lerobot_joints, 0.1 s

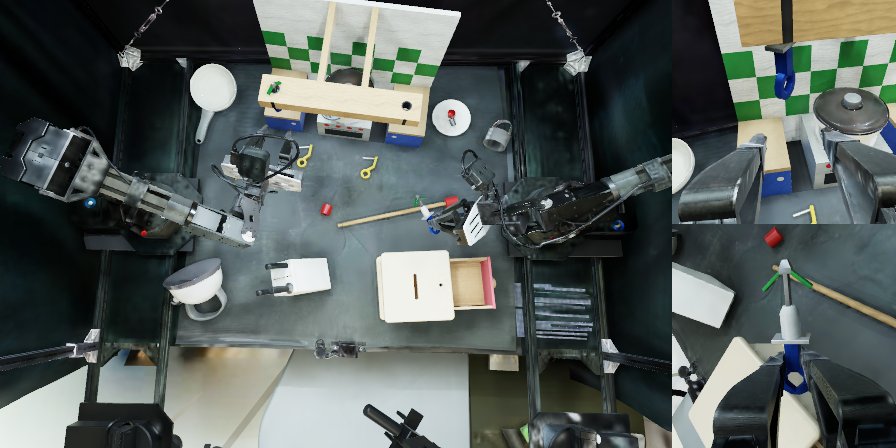R joints 20 -38 57 -40 33 102, -36 -174 177, 9 73 -68, 61 -58 -54, 10. L joints -19 -4 35 -102 -92 59, 117 150 256, 96 -21 -17, -22 -98 0, 37. Camera -200 22 1029, 18 1 -98, 2 -100 -1
{"right_j1.pos": 20.1, "right_j2.pos": -38.4, "right_j3.pos": 56.7, "right_j4.pos": -40.0, "right_j5.pos": 32.8, "right_j6.pos": 102.4, "right_grip.pos": 16, "left_j1.pos": -19.3, "left_j2.pos": -4.2, "left_j3.pos": 35.1, "left_j4.pos": -101.5, "left_j5.pos": -91.7, "left_j6.pos": 59.2, "left_grip.pos": 58}

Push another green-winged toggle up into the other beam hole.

{"right_j1.pos": 2.5, "right_j2.pos": -37.7, "right_j3.pos": 62.4, "right_j4.pos": -47.7, "right_j5.pos": 9.5, "right_j6.pos": 89.2, "right_grip.pos": 0, "left_j1.pos": -19.5, "left_j2.pos": -2.7, "left_j3.pos": 27.6, "left_j4.pos": -103.9, "left_j5.pos": -97.1, "left_j6.pos": 63.9, "left_grip.pos": 57}
